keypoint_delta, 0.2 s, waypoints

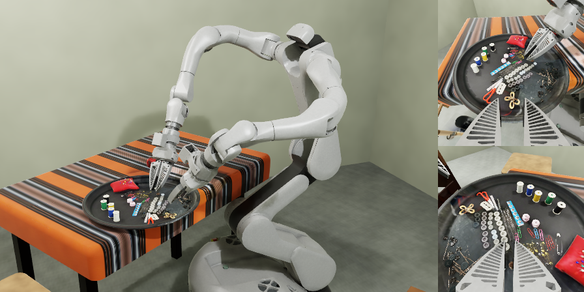R -248 781 1665, -24 80 -55, -92 -1 40, 16. L -145 725 1470, -49 74 46, 69 0 73, 47. Camera 826, 0 34 94, 100 0 0

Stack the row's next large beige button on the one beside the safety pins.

R500501492501501502509501496 L500500500503500504497500497
